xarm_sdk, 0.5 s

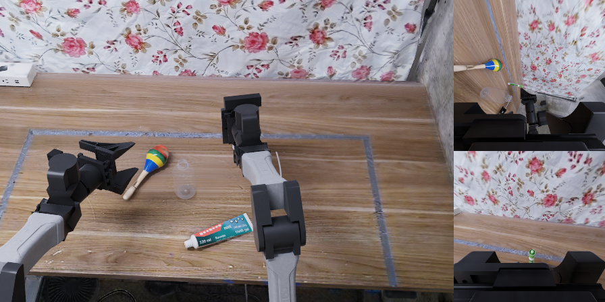R 603 -140 128, 91 18 -37, 19 -98 -1, 48. L 406 108 235, 88 -42 -23, 25 0 97, 74. Camera -330 -138 1166, 63 2 -77, 3 -100 0
right.set_servo_cartesian([603.2, -139.8, 128.0, -178.8, -68.4, 9.6])
right.set_gripper_position(555)
left.set_servo_cartesian([406.3, 108.5, 235.4, 103.2, 6.2, 66.0])
left.set_gripper_position(848)

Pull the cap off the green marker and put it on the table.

right.set_servo_cartesian([633.1, -142.6, 101.0, -179.7, -65.1, 9.7])
right.set_gripper_position(551)
left.set_servo_cartesian([405.8, 108.3, 234.3, 103.3, 5.7, 65.7])
